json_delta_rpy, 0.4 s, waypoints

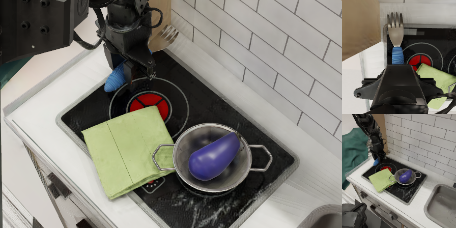R 294 176 45, 0 1 -100, 3 -100 -1, 24. Camera 38 -175 649, 35 37 -86, 72 -69 0

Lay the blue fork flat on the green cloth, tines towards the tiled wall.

{"arm": {"position": {"x": -50.7, "y": -40.6, "z": 2.3}, "rotation": {"roll": -0.5, "pitch": 0.0, "yaw": -0.5}, "grip": 0.00}}
